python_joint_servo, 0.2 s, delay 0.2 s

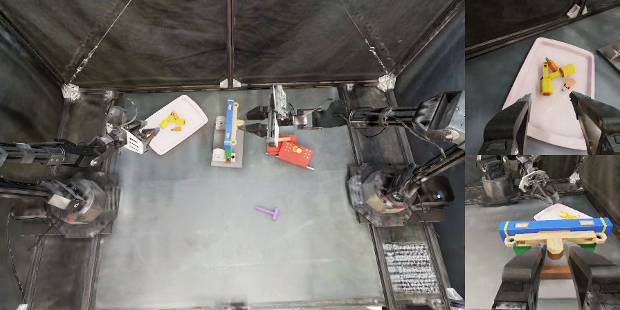R joints -35 5 42 133 40 -147, 196 -24 162, 11 96 -27, 99 -12 -2, 19. L joints 54 -10 78 5 -39 -14, 241 272 66, 65 -58 -49, -56 -80 19, 49. Camera -171 24 869, 35 -2 -94, -4 -100 1
right.servo_j([-0.613, 0.086, 0.730, 2.316, 0.692, -2.567])
right.gripper.move(0.019)
left.servo_j([0.935, -0.178, 1.354, 0.095, -0.677, -0.248])
left.gripper.move(0.049)

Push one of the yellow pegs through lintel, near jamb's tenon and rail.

right.gripper.move(0.000)
left.servo_j([0.942, -0.176, 1.371, 0.094, -0.681, -0.247])
left.gripper.move(0.050)
